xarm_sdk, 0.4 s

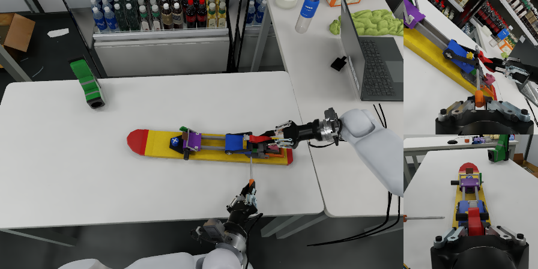R 571 -172 85, 9 87 -48, 99 -10 0, 22. L 421 -126 76, 83 -43 -36, -6 -70 71, 15. Camera 168 37 896, 47 -1 -88, -3 -100 0
right.set_servo_cartesian([570.9, -172.0, 85.2, 180.0, -61.0, 84.2])
right.set_gripper_position(206)
left.set_servo_cartesian([421.0, -126.1, 76.4, 116.8, -37.5, 45.3])
left.set_gripper_position(138)

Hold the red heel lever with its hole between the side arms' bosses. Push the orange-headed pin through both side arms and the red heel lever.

right.set_servo_cartesian([569.9, -170.9, 72.3, 180.9, -60.8, 83.4])
right.set_gripper_position(66)
left.set_servo_cartesian([421.1, -126.1, 76.5, 116.8, -37.5, 45.4])
left.set_gripper_position(0)
